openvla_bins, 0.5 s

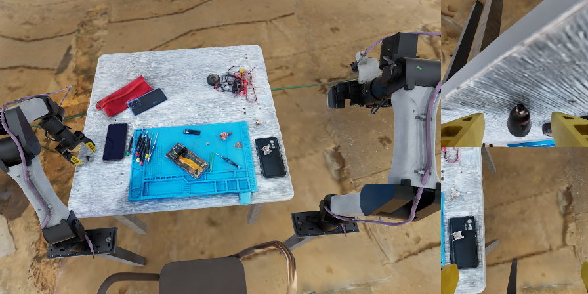R 370 -133 728, -3 1 100, 100 -5 3, 94. L -516 35 986, 39 67 63, 59 -71 39, 51. Camera 896, -1 -48 -88

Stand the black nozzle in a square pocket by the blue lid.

128 128 128 128 128 128 255 128 128 128 127 129 128 85
